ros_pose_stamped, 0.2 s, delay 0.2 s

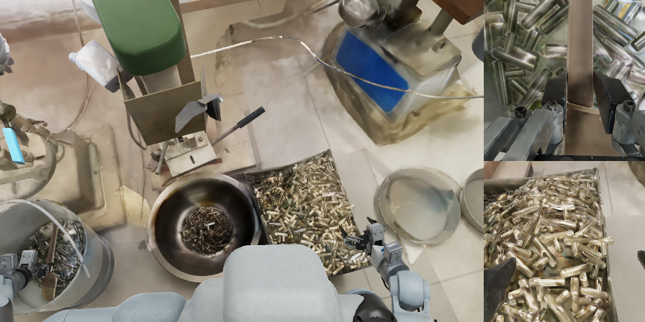R 303 -335 380, 79 21 -58, 25 -97 -1, 101. L 224 758 213, 40 0 -92, 0 -100 0, 22. Camera 0 46 1542, 42 -1 -91, -3 -100 0
right_pose: {position: {x: 0.3029, y: -0.3354, z: 0.3798}, orientation: {x: -0.881, y: -0.110, z: -0.455, w: 0.062}}
right_gripper: {position: 0.1014}
left_pose: {position: {x: 0.2243, y: 0.7576, z: 0.2127}, orientation: {x: 0.979, y: 0.002, z: 0.205, w: 0.000}}
left_gripper: {position: 0.0216}

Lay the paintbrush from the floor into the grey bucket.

left_pose: {position: {x: 0.2222, y: 0.7610, z: 0.2027}, orientation: {x: 0.980, y: 0.002, z: 0.201, w: 0.001}}
left_gripper: {position: 0.0060}
